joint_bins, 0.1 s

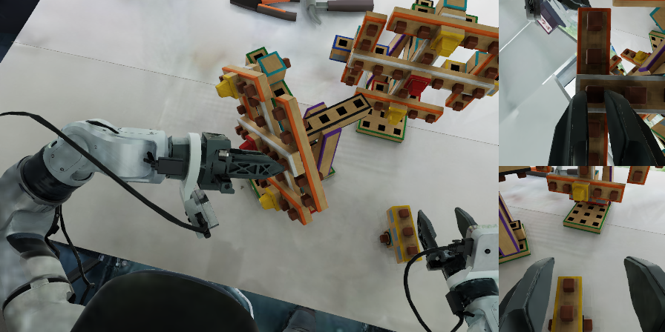R joints 21 -64 -22 -16 65 13 17, 297 -283 142, 91 29 -31, 30 -95 -1, 55. L joints -69 60 -29 -17 30 -44 -31, 266 -20 261, 28 -90 -33, 55 43 -72, 13. Camera 90 -33 687, 37 9 -92, 24 -97 0

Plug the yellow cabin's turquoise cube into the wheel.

128 128 128 128 128 128 128 173 126 126 126 118 137 131 121 0
